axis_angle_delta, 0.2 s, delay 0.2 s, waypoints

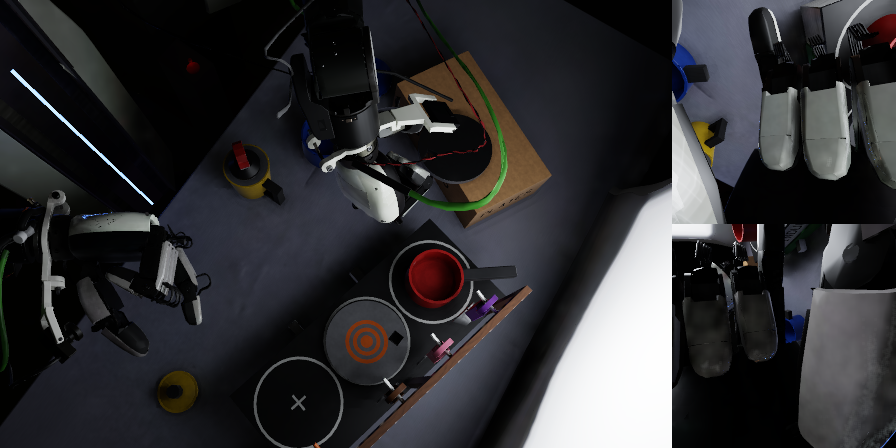R 353 -140 211, 54 -25 -80, -41 -91 1, 45, tips 44 106 70, 47 36 76, 22 74 7, 36 73 -8, 46 74 -26. L 449 225 159, -32 61 -73, 42 -60 -68, 43, tips 47 -102 67, 47 -33 71, 24 -71 8, 36 -69 -6, 50 -67 -21. Camera 542 -80 833, -16 23 -96, 82 58 0

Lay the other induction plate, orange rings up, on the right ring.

right position: 0.0 0.0 0.1; rotation: -0.84 -0.40 0.36 0.5; gripper: 4.2; thumb: 0.0 0.0 0.0; index: 0.0 0.0 0.0
left position: 0.6 -0.2 -2.3; rotation: 0.74 0.16 -0.66 18.6; gripper: 4.0; thumb: 0.0 -0.1 0.0; index: 0.0 0.1 0.0
